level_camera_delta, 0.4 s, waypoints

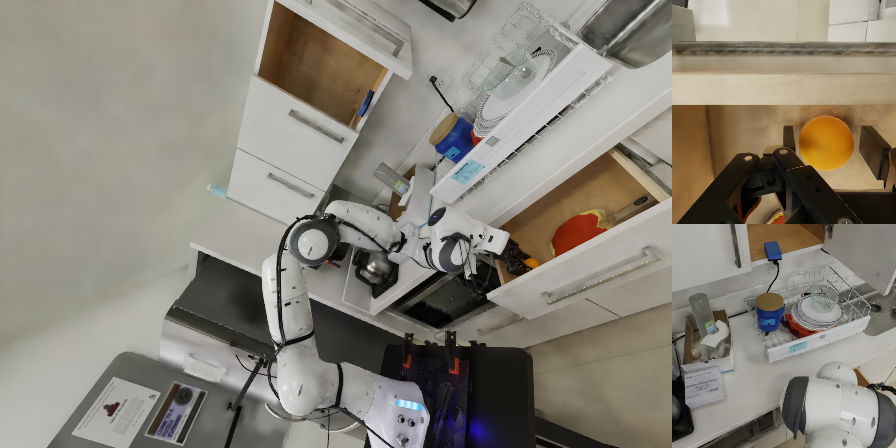R -90 711 726, 0 100 0, 44 0 90, 52. Camera 574, -31 16 94, 46 89 0

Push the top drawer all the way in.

R503416492501500500500
